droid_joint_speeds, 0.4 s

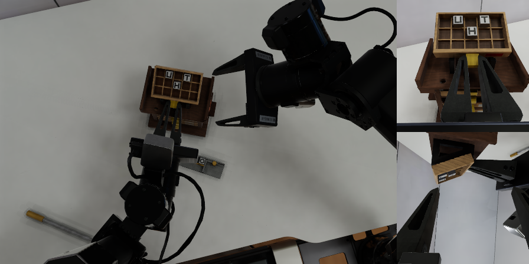R joints 28 110 -109 52 30 138, 329 -60 207, 20 69 -70, -98 20 -8, 76. L joints -53 111 -36 -75 29 0, 344 17 150, 91 -41 -6, -41 -91 0, 13. Camera 160 20 839, 19 -5 -98, -24 -97 0

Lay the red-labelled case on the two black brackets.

[0.00, 0.00, 0.00, 0.00, 0.00, 0.00, 0.21, 0.00, 0.03, 0.02, -0.04, 0.00, 0.00, 1.00]
